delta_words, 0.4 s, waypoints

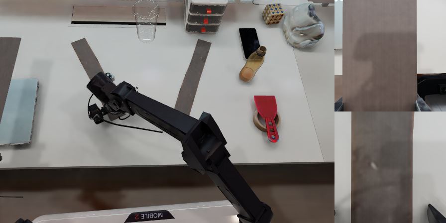R -124 847 395, -20 92 35, 87 0 49, 85. L -415 685 182, -3 90 44, 100 2 4, 64. Camera 859, 7 91 41, 100 -7 0

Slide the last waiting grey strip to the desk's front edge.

R right 1 down 5 tipaway 0 close 46 L right 0 tipaway 0 close 15
